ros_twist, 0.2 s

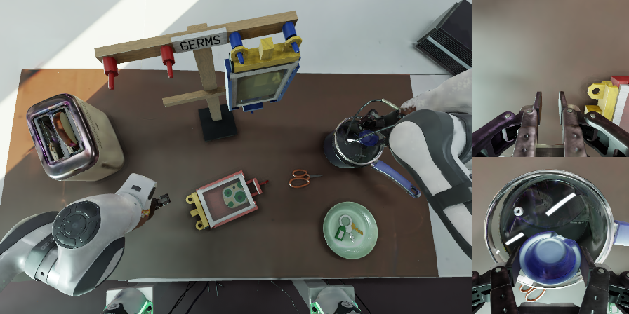R 628 -430 155, -2 0 -100, -66 -75 1, 64. L 412 247 93, 0 0 -100, 38 -92 0, 24. Camera 470 4 763, 15 -2 -99, 0 -100 2

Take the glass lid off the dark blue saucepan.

right_twist: {linear: {x: 0.079, y: 0.125, z: 0.013}, angular: {x: 0.00, y: 0.00, z: 0.00}}
right_gripper: {position: 0.024}
left_twist: {linear: {x: 0.000, y: 0.000, z: 0.000}, angular: {x: 0.00, y: 0.00, z: 0.00}}
left_gripper: {position: 0.024}
